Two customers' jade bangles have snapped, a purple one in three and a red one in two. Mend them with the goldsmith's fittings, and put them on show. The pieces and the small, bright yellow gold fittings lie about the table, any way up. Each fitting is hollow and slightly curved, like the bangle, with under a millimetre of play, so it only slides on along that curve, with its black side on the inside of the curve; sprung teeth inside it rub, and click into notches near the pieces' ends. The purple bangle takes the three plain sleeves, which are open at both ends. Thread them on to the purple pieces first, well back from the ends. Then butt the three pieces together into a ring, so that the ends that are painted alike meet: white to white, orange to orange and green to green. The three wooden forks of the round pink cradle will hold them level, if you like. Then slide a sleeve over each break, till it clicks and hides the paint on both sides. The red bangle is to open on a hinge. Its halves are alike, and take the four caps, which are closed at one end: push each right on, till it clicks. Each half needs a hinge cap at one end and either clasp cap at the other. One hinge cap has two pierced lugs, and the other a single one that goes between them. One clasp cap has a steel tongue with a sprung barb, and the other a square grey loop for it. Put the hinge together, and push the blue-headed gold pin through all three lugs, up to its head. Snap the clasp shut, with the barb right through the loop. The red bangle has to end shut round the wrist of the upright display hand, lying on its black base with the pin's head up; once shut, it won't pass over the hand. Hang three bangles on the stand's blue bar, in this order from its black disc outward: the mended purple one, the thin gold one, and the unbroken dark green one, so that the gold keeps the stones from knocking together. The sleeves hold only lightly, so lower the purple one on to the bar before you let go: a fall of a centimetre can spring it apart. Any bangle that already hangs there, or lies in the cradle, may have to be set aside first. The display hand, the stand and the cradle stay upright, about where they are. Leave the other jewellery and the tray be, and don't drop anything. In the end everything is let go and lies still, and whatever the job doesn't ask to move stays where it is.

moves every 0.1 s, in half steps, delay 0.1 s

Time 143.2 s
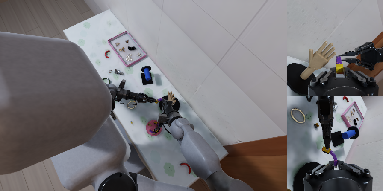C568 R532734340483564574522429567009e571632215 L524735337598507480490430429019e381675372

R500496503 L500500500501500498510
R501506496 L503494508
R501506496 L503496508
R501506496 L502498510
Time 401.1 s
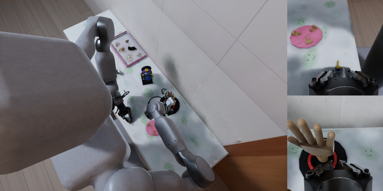C568 R551764334543586528555500416016e556678233 L482774310540571443418500443019e449642398

L502500501
L502500504
L502500504
L502500504
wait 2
L500502503501500498481
L502500501501500498481
L500500500500500500489
L498500499500500500492
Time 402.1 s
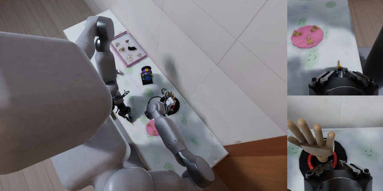C568 R551764334543586528555500416016e556678232 L482774310541571443418501443008e449641398

L498500499500500500492
L500500500500500500493
R503502500503488500500 L500470500
R503504500504476498500 L500440500501502498493
R507504495503478497500 L504438495
R503502500504474498500 L513458501506514490493
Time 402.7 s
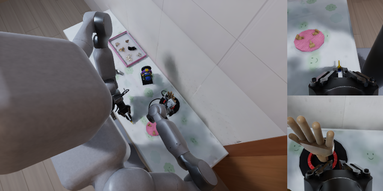C568 R552765334540585535564502424016e558675227 L482766311541572443418502443008e448635399

R506502500506466500500 L522472506513524482493
R508504494506464500500 L529484509517526480493
R507504495507464498500 L528492508518528479493
R505506497505464497500 L528494508517528478493
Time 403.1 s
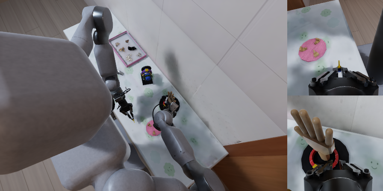C568 R552766334529582549582505443016e561669220 L487763312540572444410520461008e450629399

R507506495505466497500 L528496511516526479493
R511506496505466497500 L529498515518526479493
R514508493504464498500 L529496515518528479493
R514506493504464498500 L529496512517528480493
